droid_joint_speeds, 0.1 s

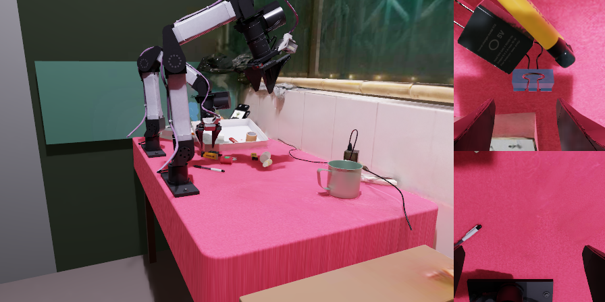R joints -11 86 111 -88 -5 -10, 273 -275 300, 45 0 -89, -1 -100 0, 87. L joints -34 86 52 -49 14 63, 204 79 42, -4 -27 -96, -99 14 0, 44. Camera -227 -1187 357, 37 90 -25, 93 -38 0

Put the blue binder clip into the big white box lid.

[0.00, 0.00, 0.00, 0.00, 0.00, 0.00, 0.00, 0.00, 0.04, -0.05, 0.08, 0.01, -0.02, 0.50]
